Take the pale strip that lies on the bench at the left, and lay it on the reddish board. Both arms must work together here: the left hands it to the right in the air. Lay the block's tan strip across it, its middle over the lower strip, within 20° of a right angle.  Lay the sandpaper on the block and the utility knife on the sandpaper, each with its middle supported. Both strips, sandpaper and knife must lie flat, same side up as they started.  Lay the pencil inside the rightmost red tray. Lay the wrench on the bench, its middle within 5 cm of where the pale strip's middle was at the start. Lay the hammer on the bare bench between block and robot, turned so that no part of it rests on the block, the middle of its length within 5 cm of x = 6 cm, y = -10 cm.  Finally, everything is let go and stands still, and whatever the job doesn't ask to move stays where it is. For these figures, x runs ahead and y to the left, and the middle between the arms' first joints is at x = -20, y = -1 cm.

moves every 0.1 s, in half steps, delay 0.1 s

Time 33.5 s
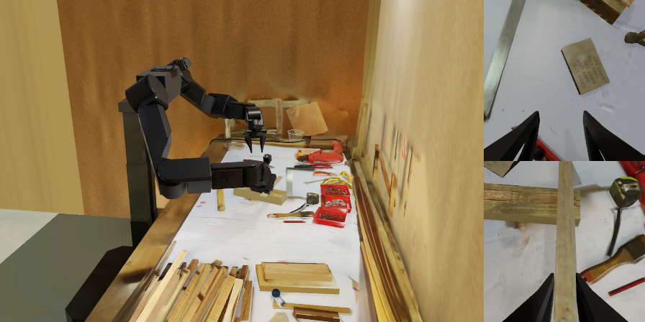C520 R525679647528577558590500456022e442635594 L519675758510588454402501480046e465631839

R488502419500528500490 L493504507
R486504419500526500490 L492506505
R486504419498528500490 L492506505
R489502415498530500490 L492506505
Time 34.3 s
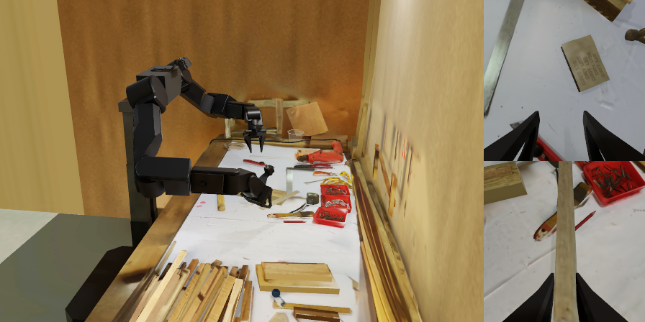C520 R525679620548576544568499427022e429630587 L519675759510589454402500479046e464630840

R487506411498532502490
R485504413498532504490
R487502415500530502490
R487504413500530502490
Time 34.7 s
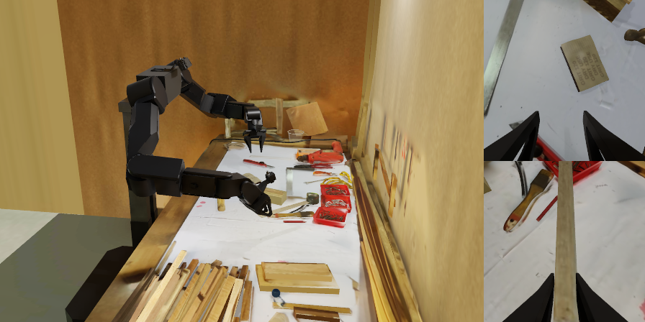C520 R525679605556576533551499414022e424628586 L518675759509588454402500479046e464630840

R487504409500530502490
R485504409500528502490e478496496
R485502409498528502490e480498498
R487504411500530502490
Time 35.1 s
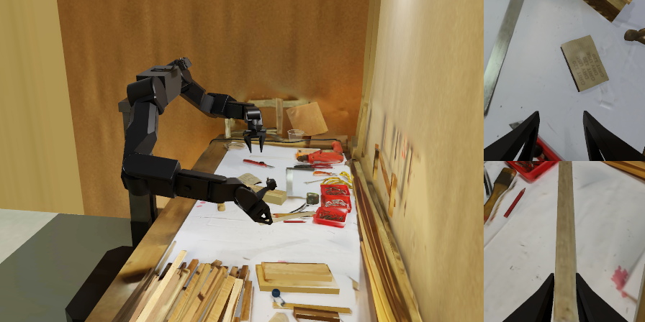C520 R525679589562576522533500406022e421627585 L518675759509588454402500479046e464630840

R487506417500526502490
R487506413500526502490
R487504409498526502490
R490498406498526500490
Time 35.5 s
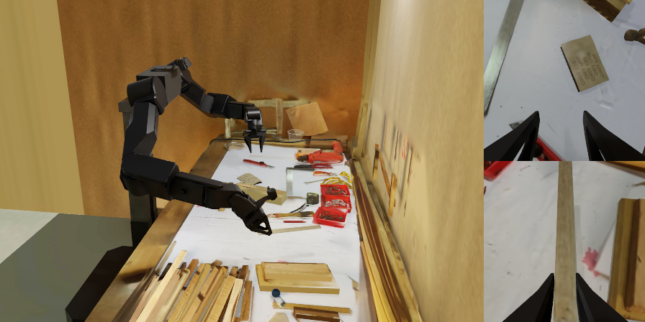C520 R524682575562577512518501402022e421627585 L518675759509588454402500479046e464630840

R494494406498524500490
R498490404498522498490
R497498410498516498490
R492510424500512500490
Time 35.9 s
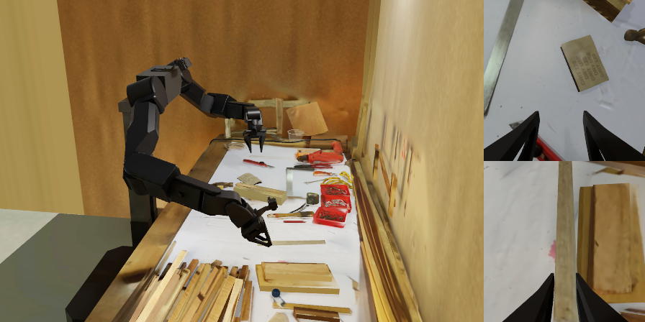C520 R524681559564577503505500400022e424626585 L518675759509588454402500479046e464630840

R492512439500510500490
R492522459500506502490
R495526474
R498526480
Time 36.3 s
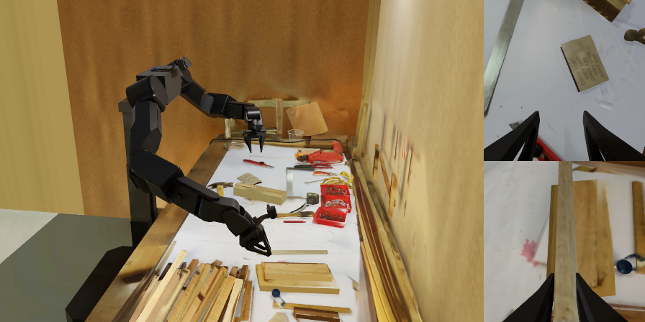C520 R523684550565576500501499400022e428624585 L518675759509588454402500479046e464630840

R497518486
R495516488
R498514496
R498518500
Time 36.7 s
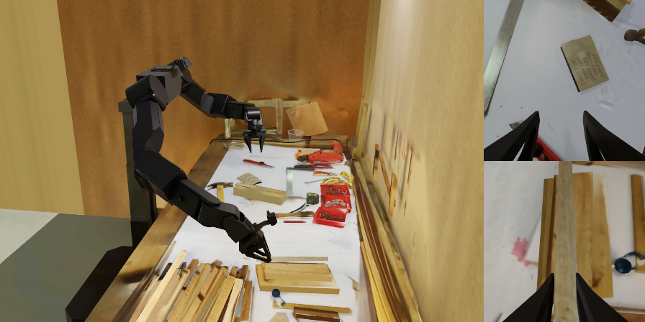C520 R523687548565576500500500400022e431625585 L518675759509588454402500479046e464630840

R500514502
R500514500
R500512498
R498510500
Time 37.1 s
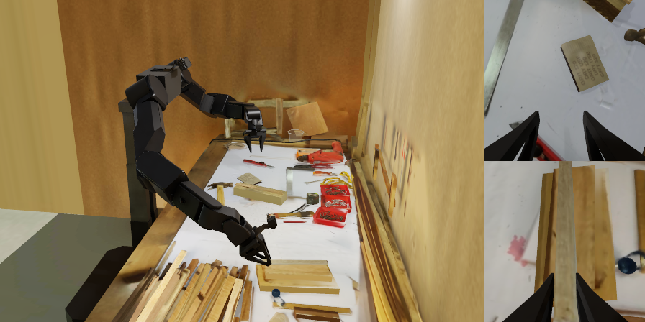C520 R523689548565576500500500400022e432625586 L518675759509588454402500479046e464630840

R498506502
hold
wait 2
R498502502500498500518
R498502500498498500518
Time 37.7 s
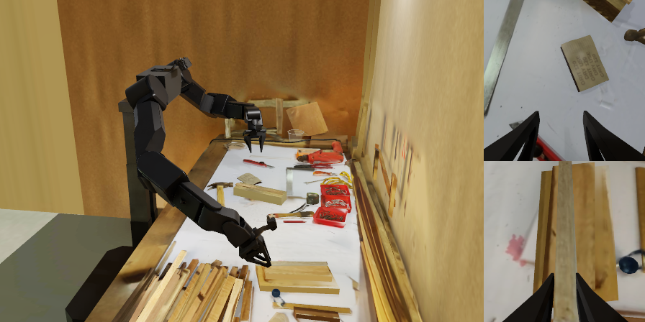C520 R523690548565576500500500400023e432625586 L518675759509588454402500479046e464630840

R498502500498500502516
hold
hold
hold
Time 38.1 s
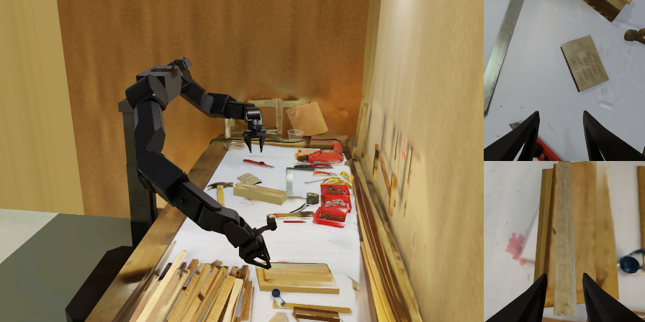C520 R523690548564577500501499400038e432625586 L518675759509588454402500479046e464630840

hold
hold
R502496500
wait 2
R498474498500500500507
R500446498500500500507
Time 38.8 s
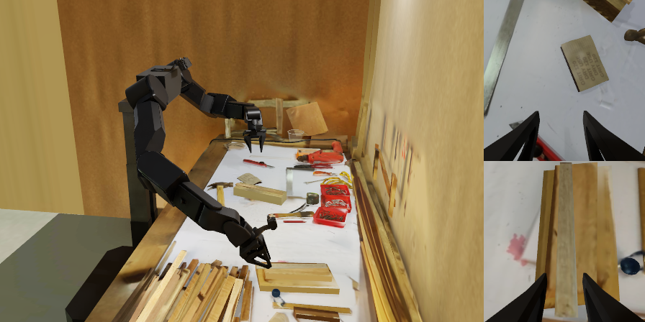C520 R523690549563577501501500400041e431625585 L518675759509588454402500479046e464630840

R498438518498498498505
R489440527
R486464558496498498500
R494476577498500496500
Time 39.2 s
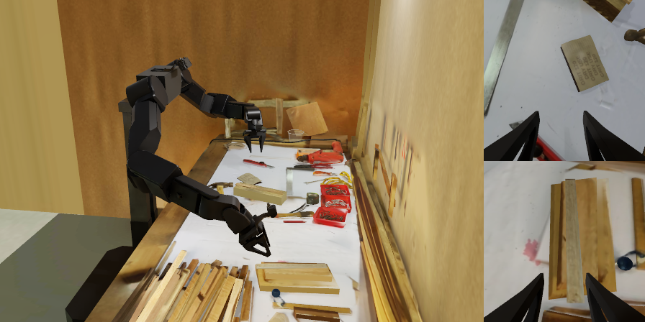C520 R522680556564577498497500400045e422625584 L518675759509588454402500479046e464630840

R493484587
R493484585500498498500
R492484581500502498500
R495488585
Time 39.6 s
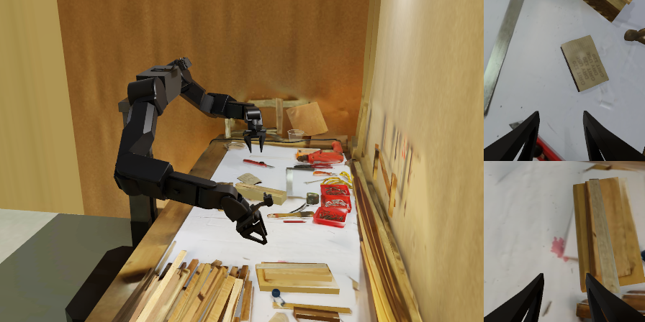C520 R520679568564577495493499400045e415627585 L518675759509588454402500479046e464630840

R493494589500500496500
R493500589e476542523
R491502591500500498500e480546524
R495498585502504496500
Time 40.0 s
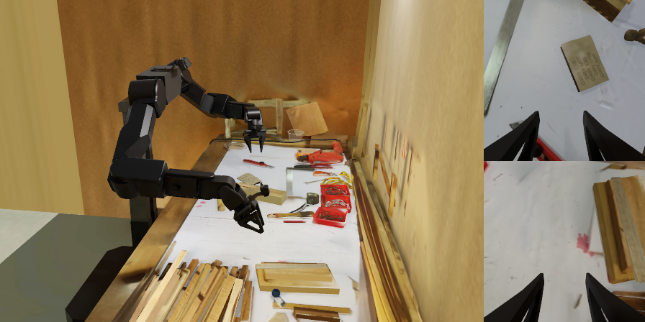C520 R519678585564576493490499401045e410633588 L518675759509588454402500479046e464630840

R490496583500504498500
R490496583500504498500
R491500589502502498500
R491502587502502498500
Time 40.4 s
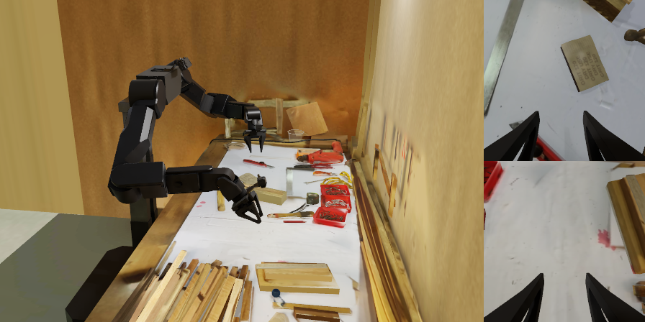C520 R518676597566575489484499401045e410640592 L518675759509588454402500479046e464630840

R487508590500502500500
R487510590502502500500
R487508592502502500500
R487506588502504500500
